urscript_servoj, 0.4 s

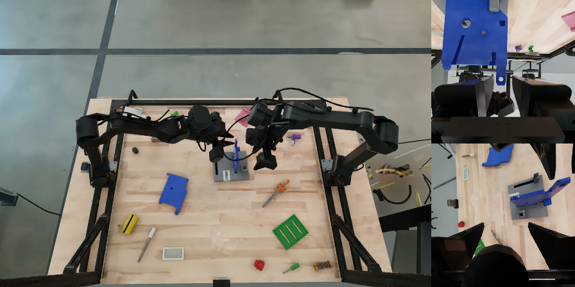R joints -19 90 70 -55 -27 -8, 32 -124 162, -35 37 -86, 92 -5 -40, 80. L joints 18 106 62 13 12 6, 117 -40 148, 5 -87 -49, 100 7 -2, 23. Camera -302 28 1027, 42 -1 -91, 0 -100 1
servoj([-0.3334, 1.5694, 1.2247, -0.9572, -0.4751, -0.1323]) # right
rq_move(0) # right
servoj([0.3087, 1.8419, 1.0802, 0.2285, 0.2092, 0.0982]) # left
rq_move(182) # left

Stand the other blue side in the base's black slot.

servoj([0.3097, 1.7855, 1.0526, 0.1988, 0.2108, 0.0995]) # left
rq_move(154) # left
